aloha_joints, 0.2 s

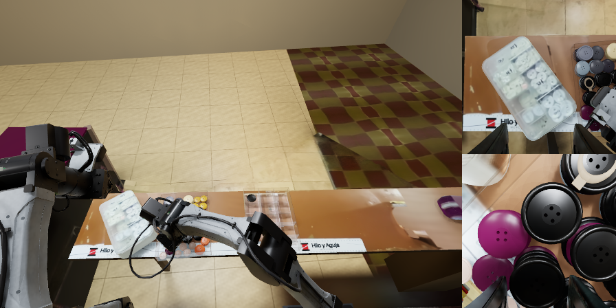R joints 63 133 110 -53 3 10, 240 172 39, 16 19 -97, 79 -61 1, 42. L joints 14 78 98 -83 5 12, 279 327 305, 46 1 -89, 0 -100 -1, 43. Camera -53 -2 815, 65 -3 -76, -3 -100 1
[0.236, 1.358, 1.706, -1.449, 0.092, 0.216, 0.44, 1.092, 2.318, 1.921, -0.926, 0.050, 0.179, 0.43]

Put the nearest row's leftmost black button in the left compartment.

[0.236, 1.358, 1.706, -1.449, 0.092, 0.216, 0.43, 1.092, 2.319, 1.919, -0.923, 0.050, 0.179, 0.33]
